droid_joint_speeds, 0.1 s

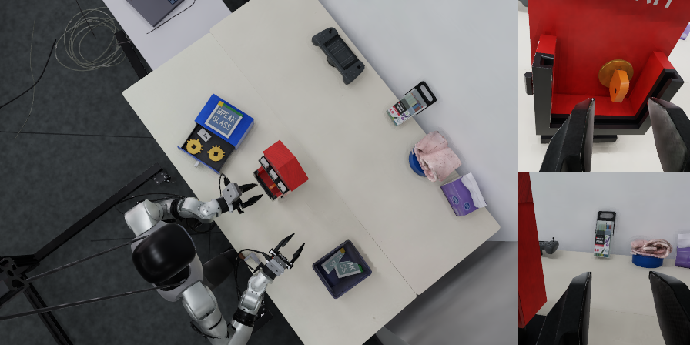R joints 3 -54 9 -33 44 -7 -20, 314 -176 201, 97 20 15, 20 -98 1, 34. L joints -20 4 -24 -43 -37 51 46, 310 18 160, 95 -24 -20, -18 -95 26, 33. Camera 229 -99 1504, 9 12 -99, 80 -60 0

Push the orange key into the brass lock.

[0.00, 0.00, 0.00, 0.00, 0.00, 0.00, 0.00, 0.59, 0.14, 0.24, -0.65, 0.60, 0.94, -1.00, 0.01, 0.60]
